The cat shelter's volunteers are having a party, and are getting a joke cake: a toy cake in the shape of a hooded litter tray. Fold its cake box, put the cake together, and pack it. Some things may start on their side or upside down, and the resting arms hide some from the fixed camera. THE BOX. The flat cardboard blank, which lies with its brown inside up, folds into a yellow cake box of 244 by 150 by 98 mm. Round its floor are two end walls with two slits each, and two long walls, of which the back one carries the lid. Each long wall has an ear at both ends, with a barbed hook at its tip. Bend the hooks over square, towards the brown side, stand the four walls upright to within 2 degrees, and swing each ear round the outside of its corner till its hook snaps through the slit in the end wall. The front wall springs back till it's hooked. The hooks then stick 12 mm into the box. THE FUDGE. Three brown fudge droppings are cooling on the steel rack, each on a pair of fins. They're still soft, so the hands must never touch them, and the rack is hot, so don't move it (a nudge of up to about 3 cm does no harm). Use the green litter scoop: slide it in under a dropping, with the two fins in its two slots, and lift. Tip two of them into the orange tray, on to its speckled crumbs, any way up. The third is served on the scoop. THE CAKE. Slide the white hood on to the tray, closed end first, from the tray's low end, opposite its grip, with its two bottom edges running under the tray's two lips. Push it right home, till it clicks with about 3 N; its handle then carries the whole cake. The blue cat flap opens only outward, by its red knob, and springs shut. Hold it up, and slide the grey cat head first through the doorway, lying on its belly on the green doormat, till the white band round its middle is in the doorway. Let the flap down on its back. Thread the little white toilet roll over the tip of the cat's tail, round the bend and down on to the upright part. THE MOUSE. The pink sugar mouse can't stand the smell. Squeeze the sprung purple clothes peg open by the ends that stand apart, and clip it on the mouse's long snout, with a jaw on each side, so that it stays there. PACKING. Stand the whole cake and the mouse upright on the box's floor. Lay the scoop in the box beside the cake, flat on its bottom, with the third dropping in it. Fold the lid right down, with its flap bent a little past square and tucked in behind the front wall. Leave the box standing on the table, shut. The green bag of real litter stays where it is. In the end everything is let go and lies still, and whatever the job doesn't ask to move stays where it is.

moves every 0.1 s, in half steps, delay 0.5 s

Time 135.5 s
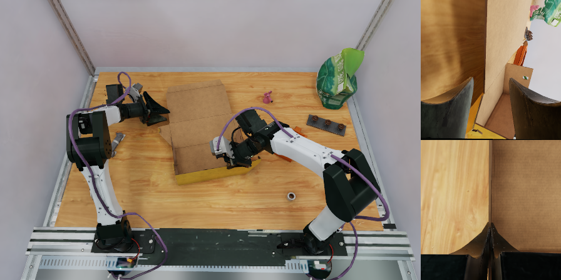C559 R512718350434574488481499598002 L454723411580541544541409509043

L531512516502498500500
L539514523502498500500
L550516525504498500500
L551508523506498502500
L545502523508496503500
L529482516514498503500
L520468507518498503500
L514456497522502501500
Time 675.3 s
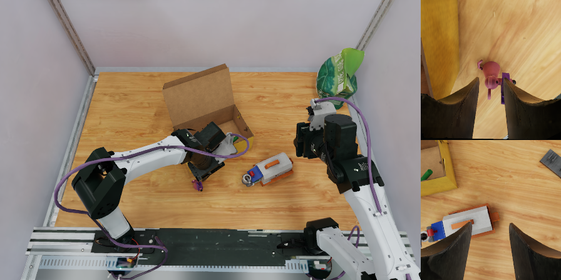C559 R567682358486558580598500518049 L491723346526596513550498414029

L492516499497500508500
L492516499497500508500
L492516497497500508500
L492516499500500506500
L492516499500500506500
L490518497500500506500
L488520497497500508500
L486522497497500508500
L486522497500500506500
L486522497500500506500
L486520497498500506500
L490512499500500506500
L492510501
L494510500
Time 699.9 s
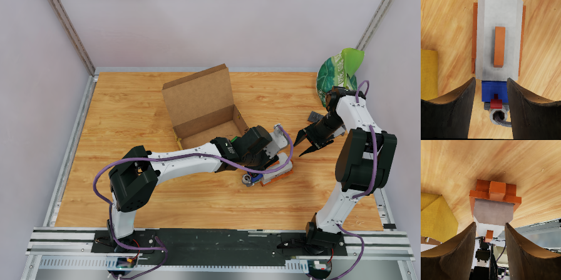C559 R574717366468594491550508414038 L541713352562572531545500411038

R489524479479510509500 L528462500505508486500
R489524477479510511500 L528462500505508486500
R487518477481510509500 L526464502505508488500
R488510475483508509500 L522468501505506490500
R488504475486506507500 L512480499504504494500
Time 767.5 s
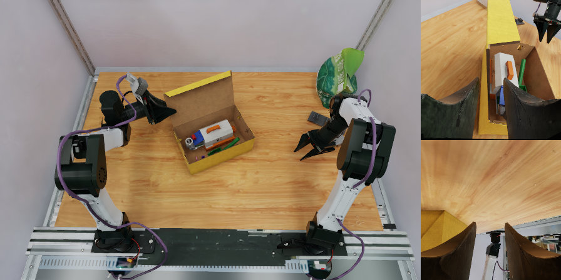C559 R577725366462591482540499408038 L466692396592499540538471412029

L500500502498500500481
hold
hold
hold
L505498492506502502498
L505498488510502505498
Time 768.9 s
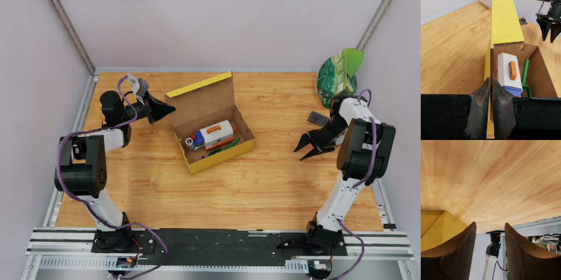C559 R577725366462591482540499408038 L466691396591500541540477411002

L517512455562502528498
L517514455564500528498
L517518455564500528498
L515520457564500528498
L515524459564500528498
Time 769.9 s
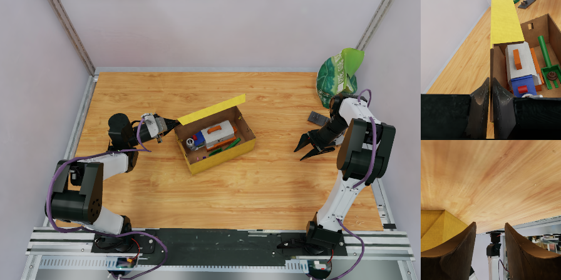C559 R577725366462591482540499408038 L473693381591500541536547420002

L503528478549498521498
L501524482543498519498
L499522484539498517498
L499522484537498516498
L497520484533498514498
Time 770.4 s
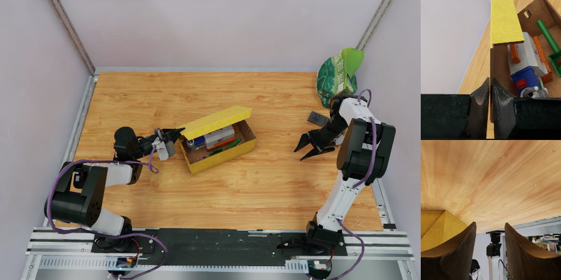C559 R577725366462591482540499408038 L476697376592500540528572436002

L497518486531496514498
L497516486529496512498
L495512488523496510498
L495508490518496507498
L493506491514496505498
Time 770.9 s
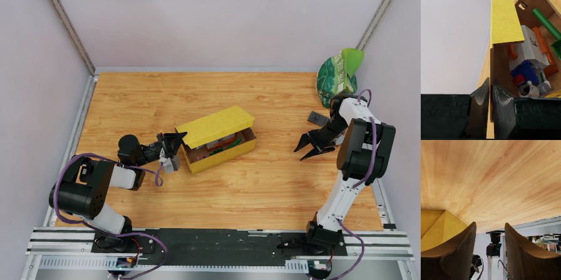C559 R577725366462591482540499408038 L477701374592500539520586454002

L493504491512496505498
L493504491512496505498
L493502491510496505498
L493502491510496505498
L493502491510496505498
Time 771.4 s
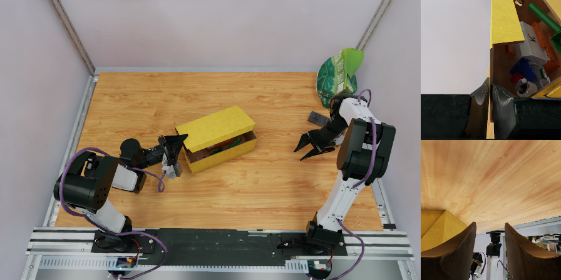C559 R577725366462591482540499408038 L478703373592500539517590461002

L493502491510496505498
L493502491510496505498
L492502493508496503498
L494500496506498502498
L496498498
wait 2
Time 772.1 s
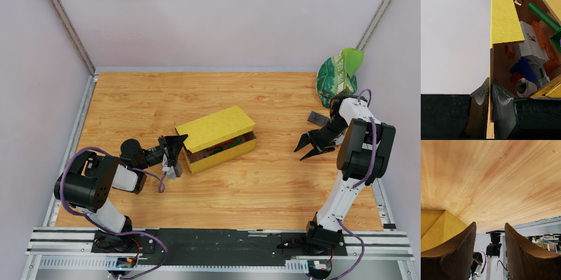C559 R577725366462591482540499408038 L478704373592500539516591462002

hold
hold
hold
hold
hold
hold
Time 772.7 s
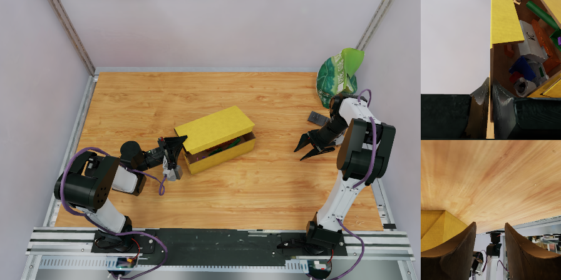C559 R577725366462591482540499408038 L477704372592500540515592465002

hold
R494486502502496500495 L500498500500500498530
R488472503504490500495 L502498500500500498530
R474448506512480499493 L502496500498500498526
R461424508520470497500
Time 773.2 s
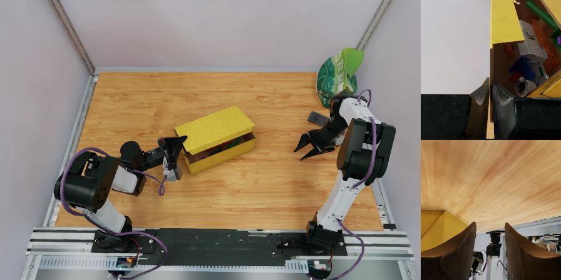C559 R577725366462591482540499408038 L477704372592500540515593465002

R464428506518472497500
R458422503522468497500 L490502497494500498500
R458424503524464496500 L480504495494500498500
R450426501526458496493 L461506483492500497500
R444424504530452494493 L447504477494502498500
R444426504532450494492 L446502470496504498500
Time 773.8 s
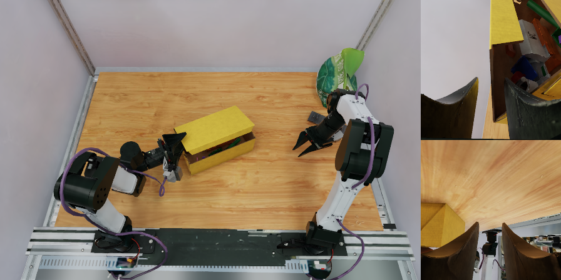C559 R574720367463592483546503411031 L477703372592500540514594468031

R447432507532452494500 L454500467496508498500
R449438507532452494494 L476500472496510498500
R451442507534452494500 L493498480496512498500
R451444509534452494494 L507500486496510498500
R451444511536452494500 L507504490494508498500
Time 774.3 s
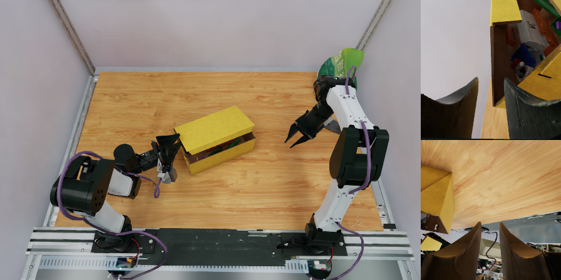C559 R563706370468594490567515428024 L469704370590501544515593468031

R449444515538452494494 L504504494494506498500
R449448515538452496500 L504504494494506498500
R449450515538452496495 L504504494494504498500
R449452517540452497500 L502504496494504498500
R449454521540452497500 L502504496494504498500
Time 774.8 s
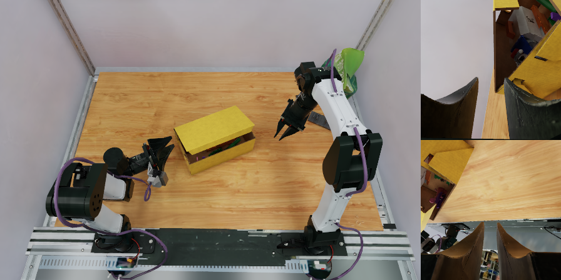C559 R553698371471596497584524450017 L465703368591500542515594469031

R446456523540450497500 L502504496494504498500
R446458525542452497500 L502504496494504498500
R444464528542452497500 L502504496494504498500
R442474530540452497495 L502504496494504498500
R439472538544452499495 L502504498494502498500
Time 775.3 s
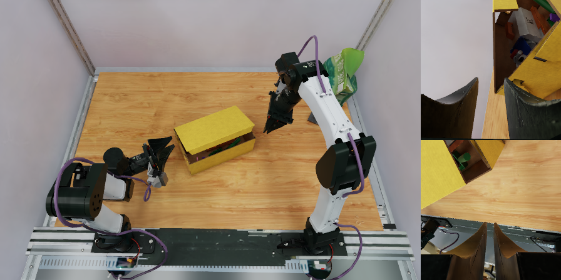C559 R542691372472596506594529481010 L466703368591500542515594469031

R435476544546452499492 L500504500494500498500
R433480546546452499500 L500504502
R431484548546452501500 L500506502
R429482549548452501500 L500504502
R429484551548454503500 L500506502
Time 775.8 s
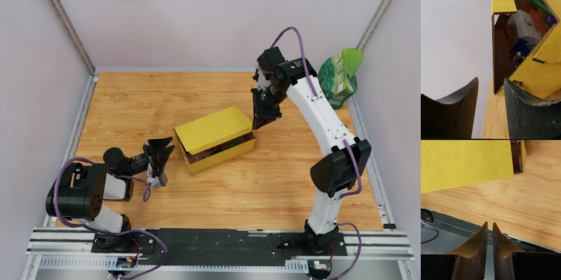C559 R531684372470594515595529513005 L466703367591500540514594468031

R425484551550454505500 L500506502
R420488553552454505500 L500506502
R423494551550456505500 L500506502
R439500546540466505500 L500506502
R449504543536472504500 L500506502494500500500
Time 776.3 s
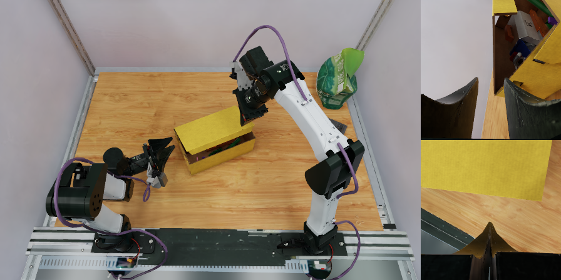C559 R520682373464590523585522547000 L466703367592500540514594468031

R455506541534476506500 L500506502
R457508537530478506500 L500506502494500500500
R458502531530480508500 L500506502
R460488531529484510500 L500506502
R462488530527486510500 L500506502
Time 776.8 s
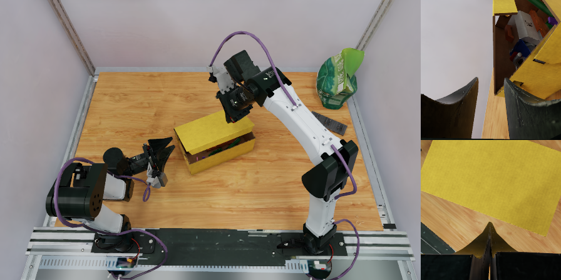C559 R510682377457585530571512569000 L466703367592500540514594468031

R464484526527486510500 L500506502
R466482526527486510500 L500506502
R470482524523488510500 L500506502
R474474522521492509500 L500504502
R478470523521494511500
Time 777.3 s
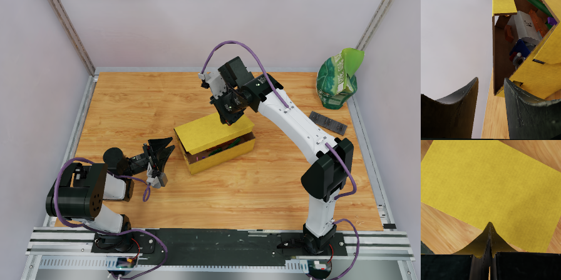C559 R506688378455584531565507576000 L466703367592500540514594468031

R481470519519496511500
R481472517517496509500
R483468515517496509500
R483466517517496511500 L500496502
R483466517517496511500 L500496502
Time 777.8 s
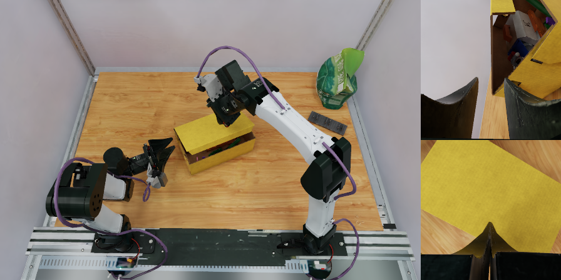C559 R504690379453582532561504579000 L466704367592500540514593466031

R483466517517496511500
R483466515517498511500
R483466515517498511500
R483468515515498509500
R483468515515498509500
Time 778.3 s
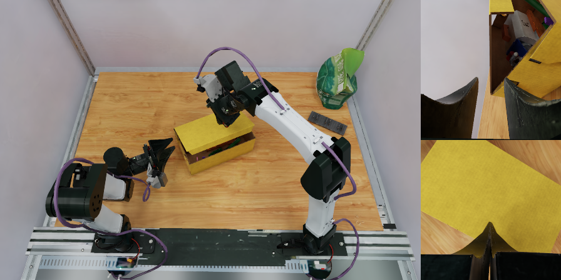C559 R504690380453582532560503580000 L466704367592501540514593465031

R483466515515498509500
R483468515515498509500
R483468515515498509500
R483468515515498509500
R483468515515498509500
R483468515515498509500
R485468515515498509500
R489472513513498509500
R493478512510498507500
R497488508506500502500
R498496506
R500498506
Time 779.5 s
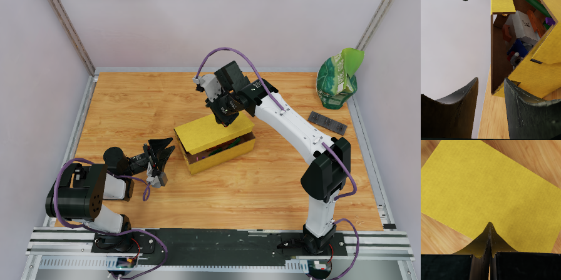C559 R502689380451580534560502580000 L466704367592501540515593465031

R498498504
R498498504
R498498504
R498498504
R498498506
R498498504
R498498504
R498498504
R498498504
R500504500
R500510496
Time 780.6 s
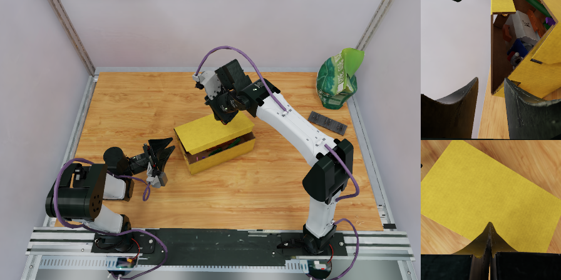C559 R502687381449578537559500580000 L466704367592501540515593465031

R503524484
R506538474
R508546468
R506544472
R503538480
R501534486504504504500
R501530492502504504500
R501530492502504504500
R503534492498504504500
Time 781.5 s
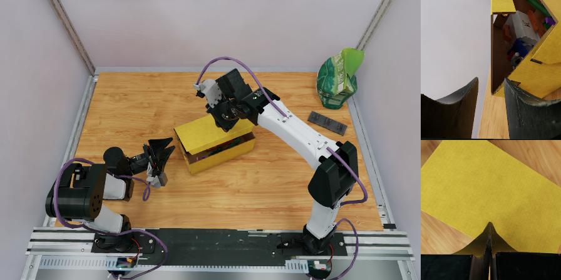C559 R503694376450579536558500581000 L466704367592501540515593465031

R505542488496504502500
R507552484492504499500
R509560483490504497500
R509568479488504495500
R512572477486504493500
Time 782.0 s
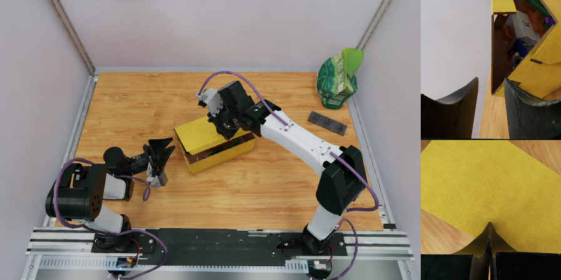C559 R503697375448576539558498582000 L466704367592501540515593465031

R512574477485504491500
R514574477483504491500
R514570477483504491500
R514572477483504491500
R514572477483504491500
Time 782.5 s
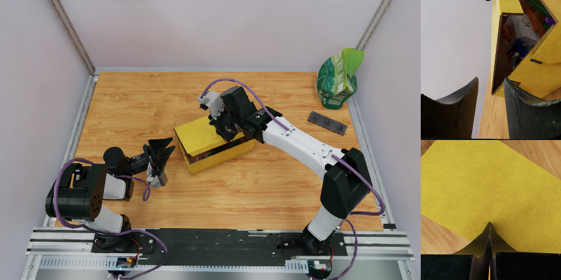C559 R503700375445572542558496581000 L466704367592501540515593465031

R516574477481504491500
R516572477481504489500
R516570477481504489500
R516568477481504489500
R516566477481504489500
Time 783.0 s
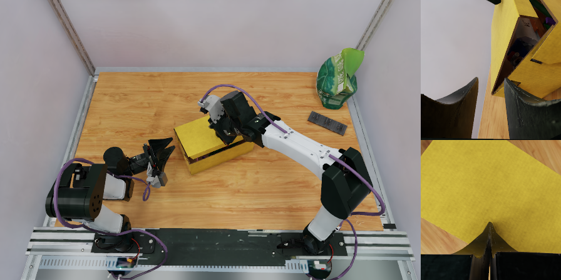C559 R503703375445572543558496581000 L466704367592501540515593465031

R516566477481504489500
R516564477481504489500
R516564477481504489500
R518564477481504489500
R518564477479504489500
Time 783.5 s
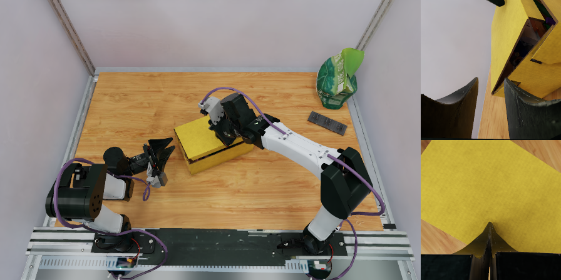C559 R502705375445571543558496581000 L466704367592501540515593465031

R518564475479504489500
R518564475479504487500
R518564475479504487500
R518564475479504487500
R518564475479504487500
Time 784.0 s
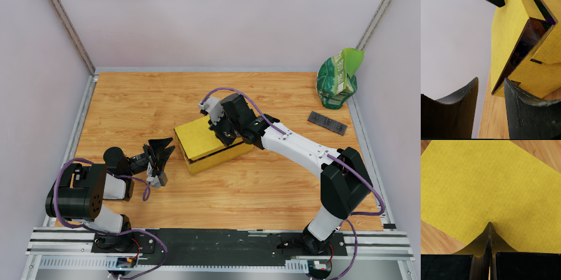C559 R502705375444571543558496581000 L466704367592501540515593465031

R518564475479504489500
R518562477481504489500
R516556477481504489500
R516546477483502489500
R515542479485502489500
R515542479485502489500
R515542479485502489500
R515542479485502489500
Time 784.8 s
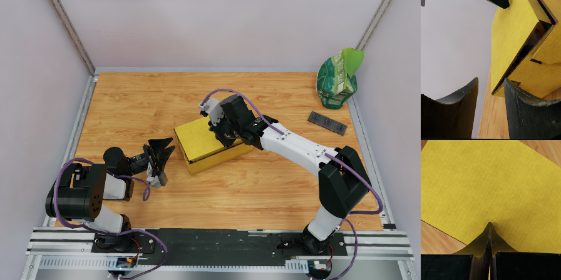C559 R502707375445572543559497581000 L466704367592501540515593465031

R516542477485500489500
R515542479485500489500
R515538479485500489500
R515534479487500491500
R515532479487500491500
R515530479487500491500
R515532479487500491500
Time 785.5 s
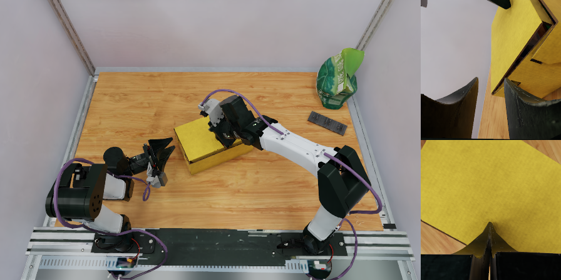C559 R502708375446573542559497580000 L466704367592501540515593465031

R515532479487500491500
R515530479487500491500
R515532479487500491500
R515532479487500491500
R515532479487500491500
R515532479487500491500
R515532479487500491500
R513528481489500491500
R513524483490500493500
R511518485492500493500
R511518485492500493500
R511518485492500493500
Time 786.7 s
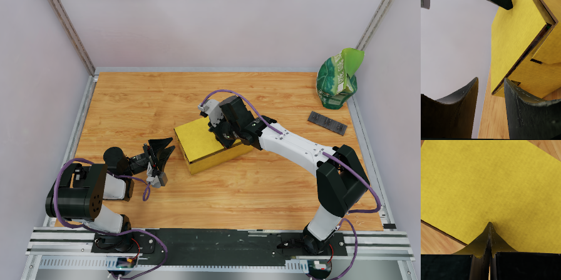C559 R503709375446573542559498580000 L466704367592501540515593465031

R511518485492500493500
R511520485492500493500
R511518485492500493500
R511518485492500493500
R511518485492500493500
R507504490494500496500 L496498500496496498506
R504490494496500498500 L494496500490494497506
R502466496498500498500 L488492497480488493510
R500442500500500500500 L482492495467482490506
R498422502 L476500492453476487510
R491402511508500507500 L472512492441472486506
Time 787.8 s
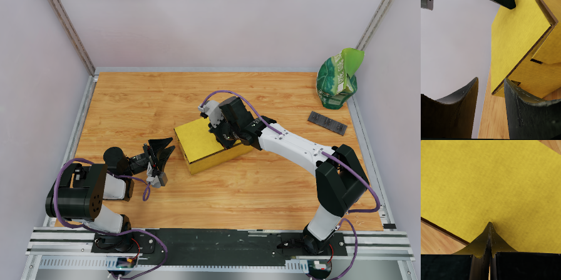C559 R503710374447574541560498580000 L466704367592501540515593465032

R495398518515502513528 L470524494433470484510
R501402518521506519528 L468536496427468483506
R526410508525512522540 L468538500427468483510
R548402501530516526530 L470534500431468483507
R548396503532516528525 L474536500441472486505
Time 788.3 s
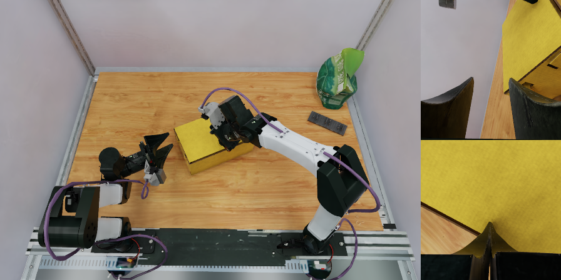C559 R506709370453581534560501580000 L464695365588498547522590463047

R553392513536520530539 L476536498445474486507
R555396520536524530529 L478534497447476489506
R559406516536524528521 L480524495451476489505
R561402516538524529506 L480512495455476487506
R563398516540524529505 L480512493457476487506
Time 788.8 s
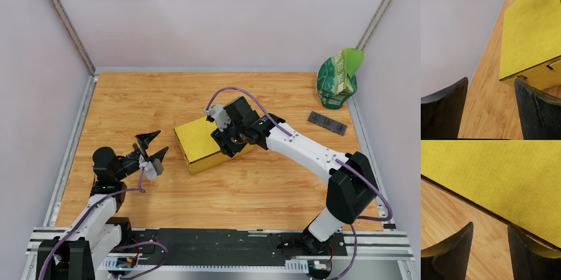C559 R512706364454582534562502579050 L460692364581504559536577446058

R563400514538524527500 L480516493457476487505
R567404510538524527500 L481514491457474487507
R570408505536524524500 L481510491457474487507
R562418506533520520500 L485510489461476487505
R548422509531516518500 L483506489459474487507
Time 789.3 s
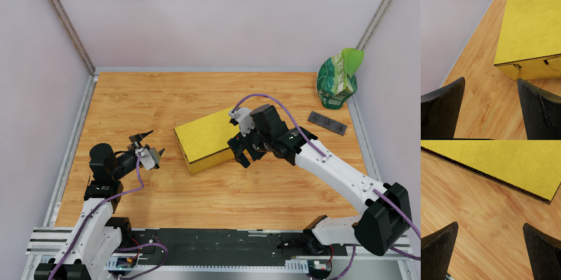C559 R526700358453577544570502571086 L455692364571513569549561438067

R535428512529512516500 L481506487457470485506
R519438515525508514500 L477500486455464485510
R507442518525504514500 L473496486455460483506
R496440524525500514500 L471498484455458483505
R494442526525500514500 L469500484455456483500
